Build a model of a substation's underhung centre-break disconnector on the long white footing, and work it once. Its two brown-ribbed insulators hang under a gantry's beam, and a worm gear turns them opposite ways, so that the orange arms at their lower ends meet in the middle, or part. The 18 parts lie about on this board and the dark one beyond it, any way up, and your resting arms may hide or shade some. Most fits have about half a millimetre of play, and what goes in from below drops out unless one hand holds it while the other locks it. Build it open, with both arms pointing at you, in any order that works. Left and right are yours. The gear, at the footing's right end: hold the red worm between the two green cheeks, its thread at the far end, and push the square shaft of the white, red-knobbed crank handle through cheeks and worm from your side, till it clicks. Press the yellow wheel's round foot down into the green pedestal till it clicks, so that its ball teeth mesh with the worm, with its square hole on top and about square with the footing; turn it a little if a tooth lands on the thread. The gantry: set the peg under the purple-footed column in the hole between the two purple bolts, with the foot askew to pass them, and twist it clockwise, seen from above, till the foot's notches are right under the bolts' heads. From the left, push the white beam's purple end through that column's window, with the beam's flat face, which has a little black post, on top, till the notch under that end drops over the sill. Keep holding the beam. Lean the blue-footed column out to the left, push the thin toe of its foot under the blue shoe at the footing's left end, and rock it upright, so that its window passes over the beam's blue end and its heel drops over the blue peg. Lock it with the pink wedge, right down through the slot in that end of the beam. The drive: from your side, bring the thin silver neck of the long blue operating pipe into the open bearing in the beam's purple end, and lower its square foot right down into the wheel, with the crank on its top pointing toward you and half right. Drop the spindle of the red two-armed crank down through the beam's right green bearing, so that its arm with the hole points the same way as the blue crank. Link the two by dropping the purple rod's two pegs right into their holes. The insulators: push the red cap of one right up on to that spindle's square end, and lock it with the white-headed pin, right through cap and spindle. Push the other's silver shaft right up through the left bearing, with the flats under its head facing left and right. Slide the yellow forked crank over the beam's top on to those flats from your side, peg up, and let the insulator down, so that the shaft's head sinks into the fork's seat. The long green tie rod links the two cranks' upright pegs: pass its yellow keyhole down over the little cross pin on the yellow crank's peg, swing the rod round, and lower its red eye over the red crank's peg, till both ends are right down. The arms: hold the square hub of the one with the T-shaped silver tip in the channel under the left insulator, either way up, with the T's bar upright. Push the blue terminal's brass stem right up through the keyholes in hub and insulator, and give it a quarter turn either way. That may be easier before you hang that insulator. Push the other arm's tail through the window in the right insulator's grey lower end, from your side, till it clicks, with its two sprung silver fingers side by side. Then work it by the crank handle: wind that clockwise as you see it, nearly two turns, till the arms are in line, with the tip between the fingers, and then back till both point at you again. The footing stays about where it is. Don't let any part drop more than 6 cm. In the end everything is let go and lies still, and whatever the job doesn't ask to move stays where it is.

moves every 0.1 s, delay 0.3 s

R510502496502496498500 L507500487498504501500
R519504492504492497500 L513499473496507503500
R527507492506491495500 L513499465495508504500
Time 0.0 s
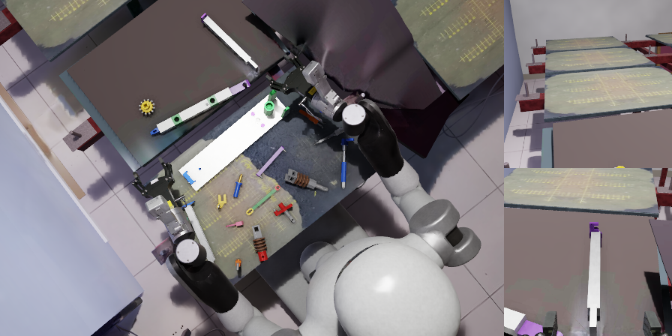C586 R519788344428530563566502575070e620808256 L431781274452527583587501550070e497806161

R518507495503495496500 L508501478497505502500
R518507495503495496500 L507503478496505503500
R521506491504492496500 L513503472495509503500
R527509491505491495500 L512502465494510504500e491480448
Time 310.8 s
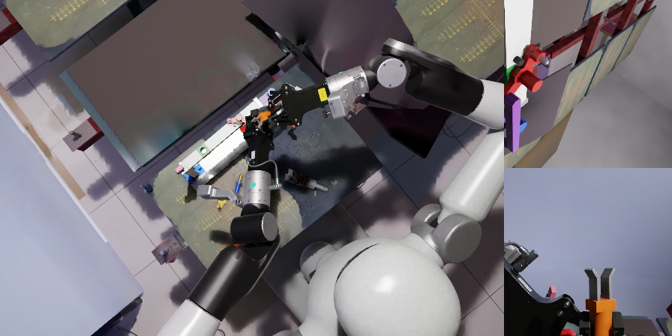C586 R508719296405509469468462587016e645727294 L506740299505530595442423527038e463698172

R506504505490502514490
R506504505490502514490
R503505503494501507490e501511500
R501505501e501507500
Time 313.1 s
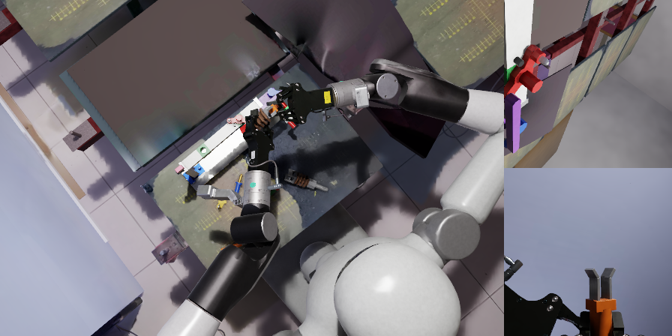C586 R512724300406476475483471594016e650736293 L506741299505530595442423527038e463698172

R501506502
R501507502
R501508503
R500508503
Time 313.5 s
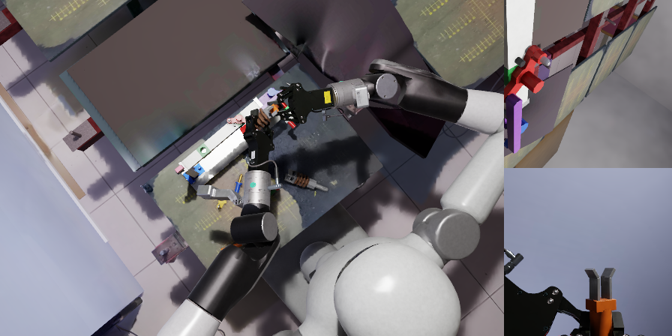C586 R512726300406475475483471594016e650736293 L506741299505531595442423528038e463698172

R500504502
hold
hold
hold
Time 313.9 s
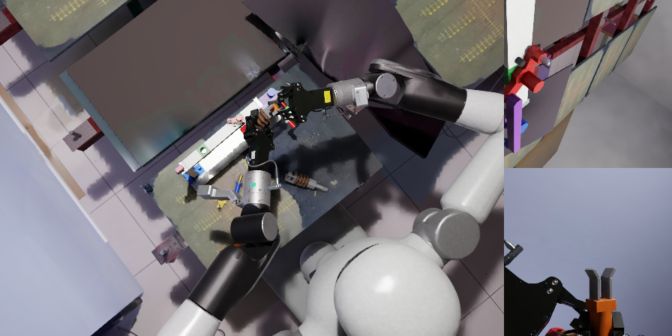C586 R512728301406475475483471594016e650737293 L506741299505531595442423528038e463698172

R500500500500500500515
R500500500500500500515
R500500499501499493512
R500499499503498487500
R501492500505498486500
R501492501505498486500
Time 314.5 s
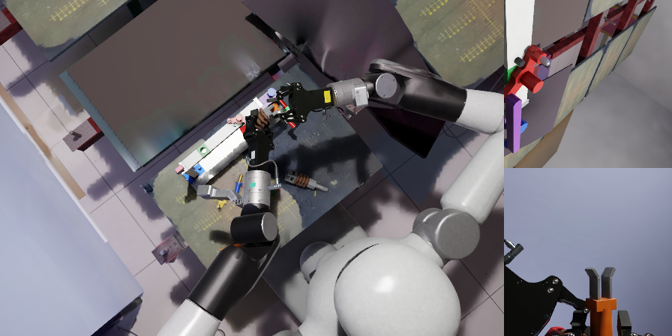C586 R512730301405481474480472594030e650736293 L506741299505531595442423528038e463698172

R501491500504498486500
R500492499504497486500
R500492498505497486500
R499493499505497486500
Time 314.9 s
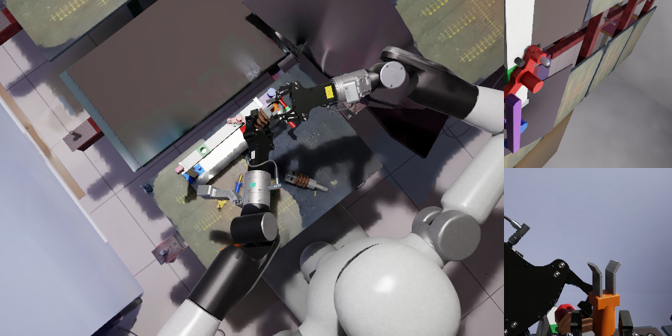C586 R512730301404505471471473592030e650733293 L506741299505531595442423527038e463698172

R499492499505497486500
R499494499505498485500
R498493498504499492500
R498493498
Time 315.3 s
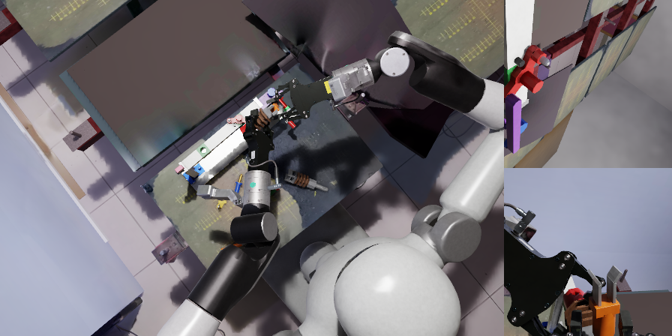C586 R513729301410528468461476589030e646728294 L506741299505531595442423527038e463698172

R500497500
hold
hold
hold
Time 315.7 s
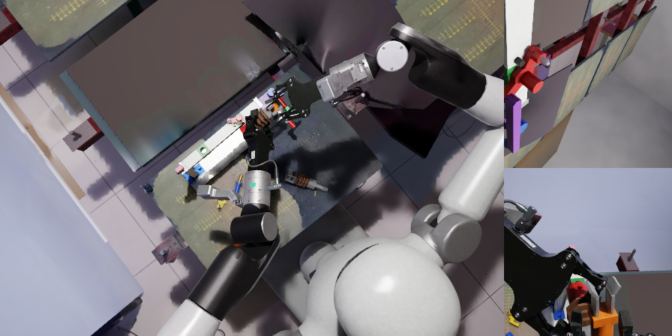C586 R513728301412535468459476588030e643725295 L506741299505530595442423527038e463698172

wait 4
R500499499500499501470
R500498499499499502470
R500499500499499502482
R500500501500500501485
R500500501500500500485
R500500501500500500485
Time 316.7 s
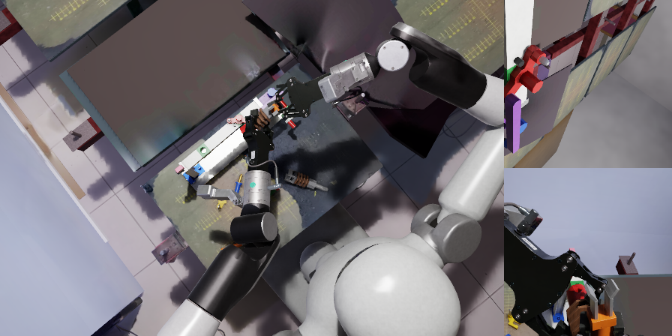C586 R513727300412533467458475587016e643725295 L506741299505530595442423527038e463698172

R500503502
R501506503
R501506502
R501508503
R501510504
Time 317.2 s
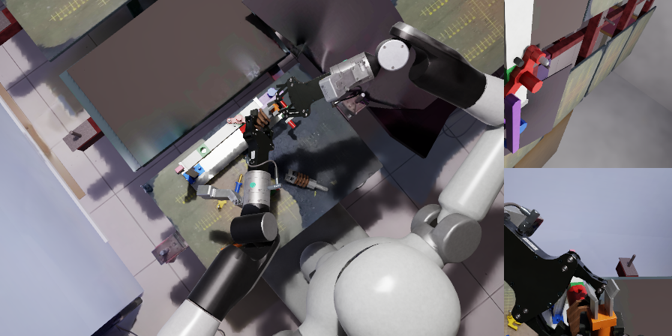C586 R513727300412533466457475587016e643725295 L506741299505530595442423527038e463698172

R501512505
R502514506
R502513506
R501512506 L500498500
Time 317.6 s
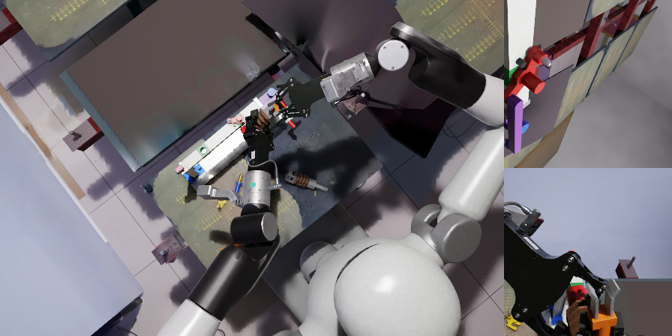C586 R513728300412532466457474587016e643726295 L506741299505531595443423528038e463698172

R501511506499502498490 L500497500
R501511506499502498490 L500497501
R501511506499502498490 L499497501
R501511506499502497490 L499497501
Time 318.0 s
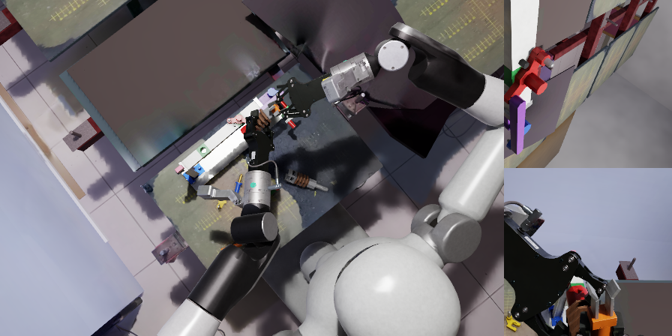C586 R513729300412531466457474587016e643726295 L506742299505532595442423528038e463698173

R501510506499502497490 L499497501
R501510506 L499496501
R500510506 L499496501
R500509505 L499496501
R500507504 L499497500
R501507504 L499498500
R501506503
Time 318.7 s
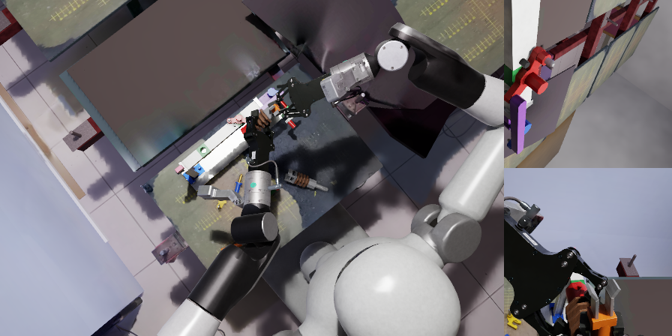C586 R513730301412532466458475587016e644726295 L506741299505531595442423528038e463698173

R500504501
R500503501
R500503501
R500503501
